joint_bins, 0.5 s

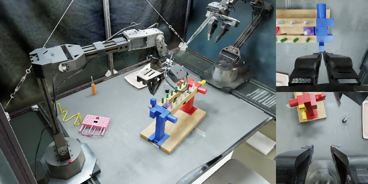R joints -1 -52 28 1 85 0, -1 -293 308, -1 46 -89, 100 0 -1, 28. L joints -11 0 -1 -1 90 67, -64 116 237, -1 -1 -100, -20 98 0, 0. Camera -573 586 755, 63 -49 -60, -62 -79 0

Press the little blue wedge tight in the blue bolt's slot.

127 128 128 129 127 127 112 128 128 135 128 121 128 0
